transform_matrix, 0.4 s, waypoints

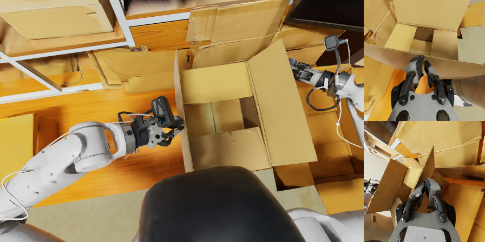R 486 -377 364, 70 64 -31, 36 -70 -62, 0. L 329 -7 387, 17 -88 -45, -98 -20 1, 0. Camera 190 13 950, 27 -4 -96, -16 -99 0
right matrix: 0.616 0.360 0.700 0.486 -0.321 -0.697 0.641 -0.377 0.719 -0.620 -0.314 0.364; gripper: 0.000
left matrix: 0.098 -0.980 0.175 0.329 -0.437 -0.200 -0.877 -0.007 0.894 0.010 -0.448 0.387; gripper: 0.000

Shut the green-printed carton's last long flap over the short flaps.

right matrix: 0.716 0.290 0.635 0.490 -0.211 -0.776 0.594 -0.270 0.665 -0.559 -0.495 0.383; gripper: 0.001
left matrix: 0.114 -0.983 0.144 0.323 -0.620 -0.184 -0.763 -0.098 0.776 -0.002 -0.630 0.341; gripper: 0.001
